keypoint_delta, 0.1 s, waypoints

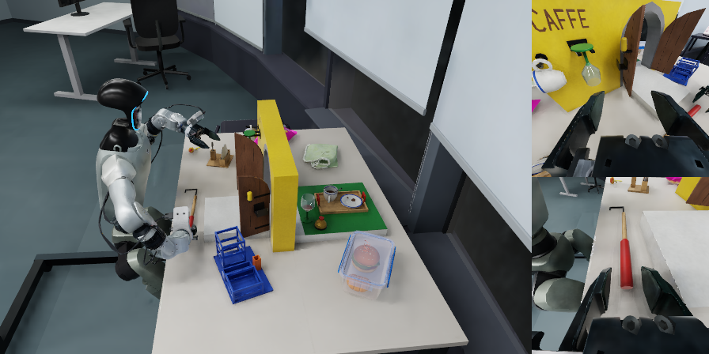R -263 876 969, -5 46 89, 100 0 5, 37. L -200 715 1262, 84 27 -47, -49 0 -87, 64. Camera 909, 0 57 82, 100 0 0

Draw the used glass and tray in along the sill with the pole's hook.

R500514511493500498501502499 L500501501498498495503498503
